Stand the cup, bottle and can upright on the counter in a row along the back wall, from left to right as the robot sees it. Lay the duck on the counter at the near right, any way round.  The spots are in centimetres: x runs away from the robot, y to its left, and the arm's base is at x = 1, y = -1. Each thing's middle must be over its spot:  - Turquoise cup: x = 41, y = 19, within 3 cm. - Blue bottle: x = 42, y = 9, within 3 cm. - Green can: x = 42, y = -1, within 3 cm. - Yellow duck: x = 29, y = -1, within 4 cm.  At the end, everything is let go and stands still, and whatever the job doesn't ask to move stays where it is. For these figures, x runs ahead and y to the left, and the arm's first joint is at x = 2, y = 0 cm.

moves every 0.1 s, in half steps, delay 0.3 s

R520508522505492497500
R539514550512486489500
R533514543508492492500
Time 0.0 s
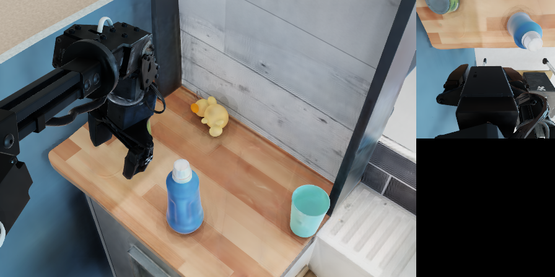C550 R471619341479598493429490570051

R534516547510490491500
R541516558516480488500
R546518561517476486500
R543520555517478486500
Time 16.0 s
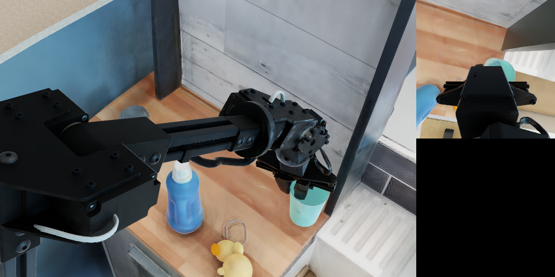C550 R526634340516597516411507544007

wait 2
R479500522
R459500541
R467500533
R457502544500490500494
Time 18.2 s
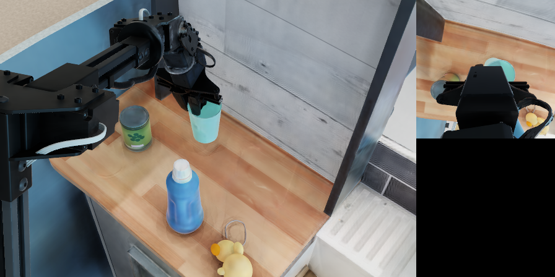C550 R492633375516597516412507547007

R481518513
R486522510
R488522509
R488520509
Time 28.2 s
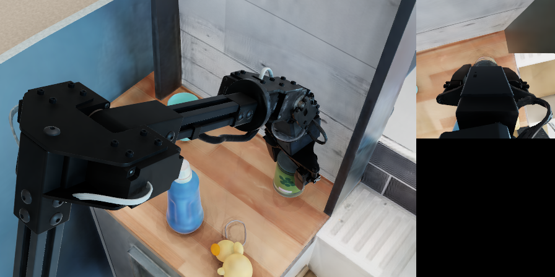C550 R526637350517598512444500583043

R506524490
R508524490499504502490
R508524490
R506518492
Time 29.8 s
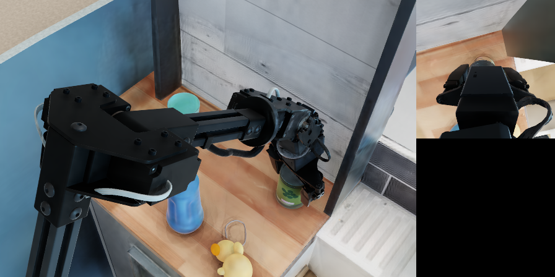C550 R528643348517598512445500583050

R472402505505490497500
R440402490499480502500
R422414486499470502492
R412430485497462503492
R414442486499464502495
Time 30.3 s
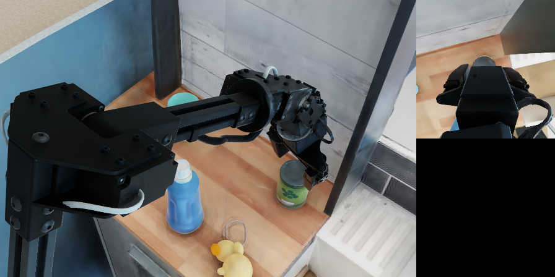C550 R526631348519597514443499582050

R423450488502468500500
R440466490502476500500
R440468492500478502500
R437472489499476502500
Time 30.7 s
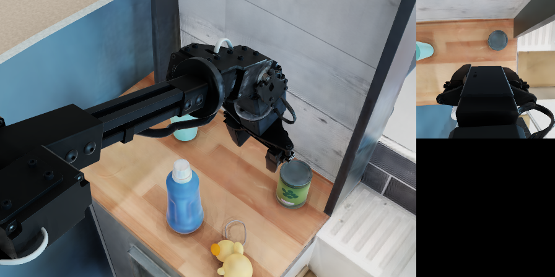C550 R512619344514598516426500567043

R442472490500478502500
R451476494500482502500
R460490496500486500500
R466502494500490500500
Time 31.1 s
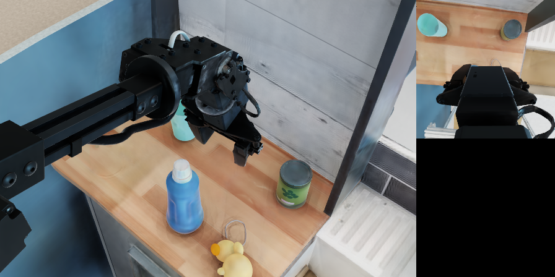C550 R502614341512598518417499556043

R470506495502492500500
R475502500502494500500
R480502501
R482500500502494500500
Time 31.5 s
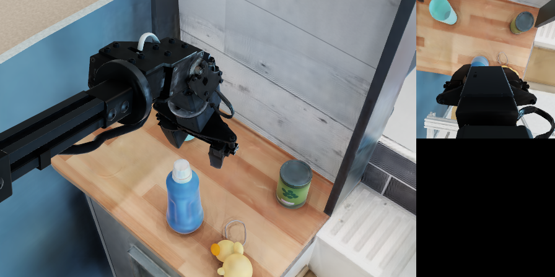C550 R495614339509598518413499550043

R479502499502494500500
R482502500503494497500
R486500501
R490496502
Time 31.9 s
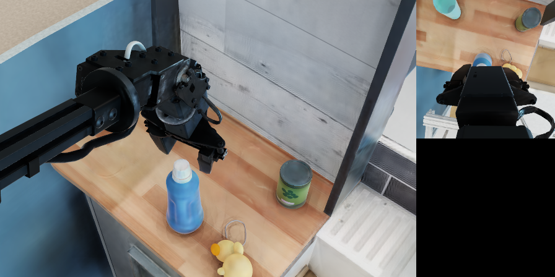C550 R492615339509598518412499547043

R493494504
R495494503
R495496503
R497496503
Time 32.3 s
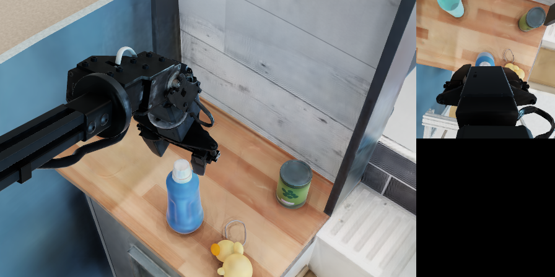C550 R491616339509598519411499546043

R496498501
hold
hold
hold
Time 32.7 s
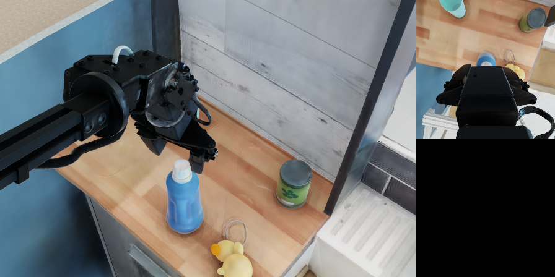C550 R490616339509598520411499545043

hold
R499522494495500503500
R497546488491500504500
R500548492
R501544498498498500500
R503530503
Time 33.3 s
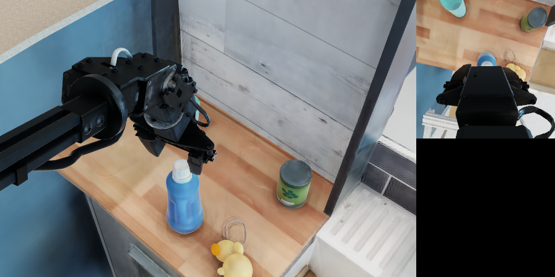C550 R490617338509598520411499545043

R502524501500500500500
R502514501500500500466
R500508500498500500466
R500504500498500500480
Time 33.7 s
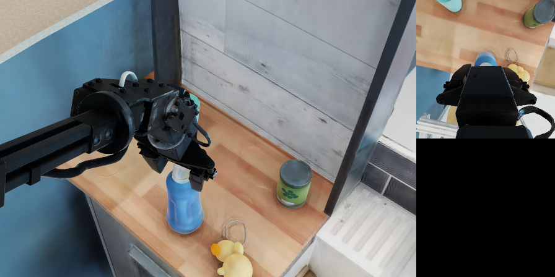C550 R490624338509598519411500545043

R500504500500500500487
R500504500500500500487
R500504500498498500487
R503486503502500500490
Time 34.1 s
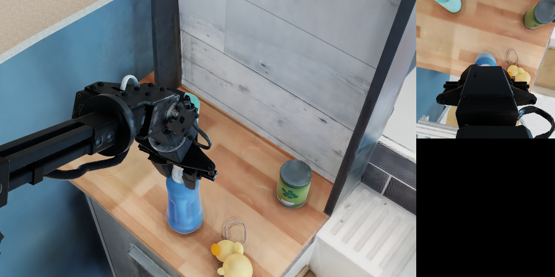C550 R490625338510598520411500545023

R504466509506500499490
R503456503504500499490
R499452496498502500490
R500466498
R502484501
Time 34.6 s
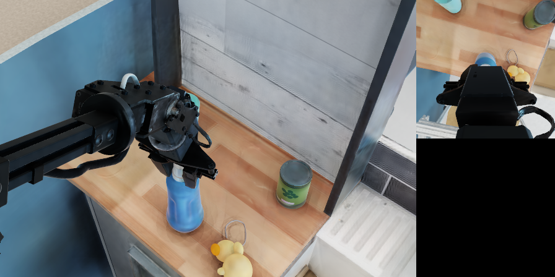C550 R490624339510598520411500545023

R500492500
R500492500
R500492500
R502492500
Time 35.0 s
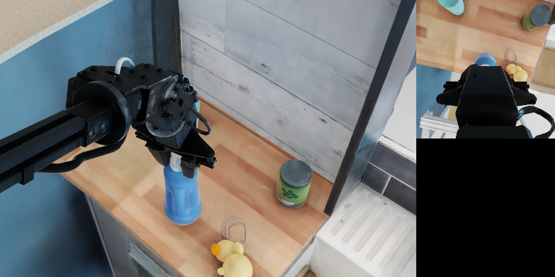C550 R490619339509598519411499545023

R502492500
R502496500
hold
hold
hold
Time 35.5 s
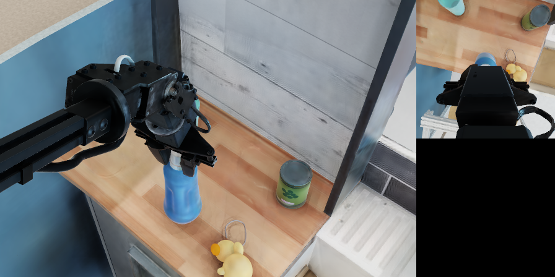C550 R490619339509598519411499545023

R519502520
R538506544499500502490
R547510556
R547514556
R546512554
R544516553
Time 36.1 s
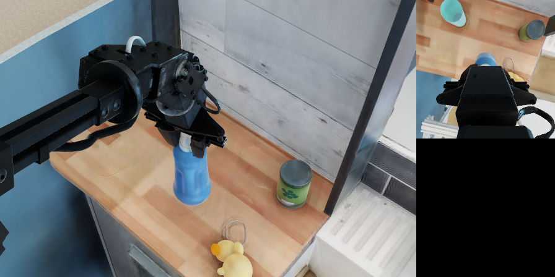C550 R494617345510597521410499544023

R541520548
R534520539
R528518530
R519514520
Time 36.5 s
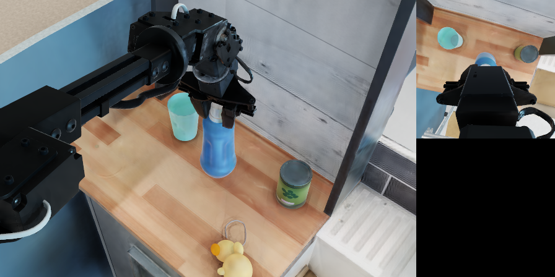C550 R502617357510597521411499545023

R515520511
R512522507
R510522508
R510520508
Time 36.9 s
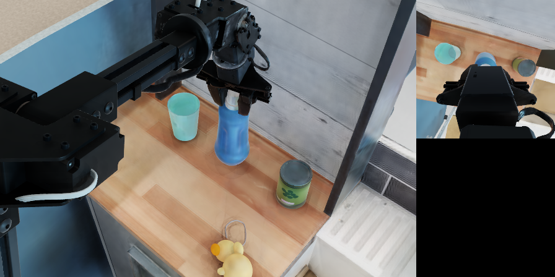C550 R507619363509598520411499545023

R508518506
R510520508502500500490
R511518510
R510514508
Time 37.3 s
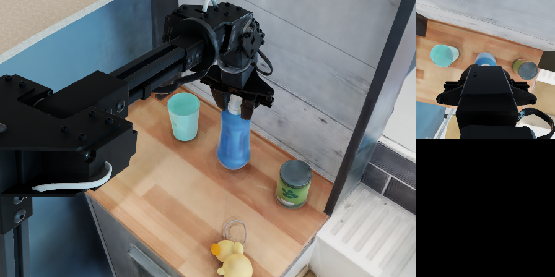C550 R508622363508598518411499545023

R507508504504502499520
R507504504504502499520
R507506502502502500514
R506504501
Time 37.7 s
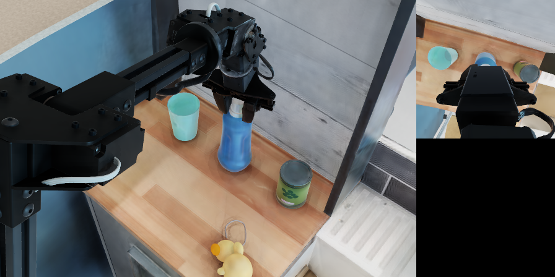C550 R508625364508598518410499545025

R506504501
R504506501
R502504501
hold
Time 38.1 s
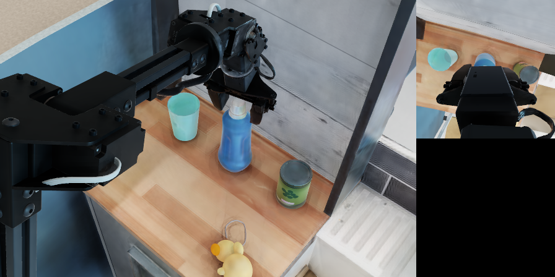C550 R509624365509598519411499545042

hold
hold
hold
R496460501503500497500
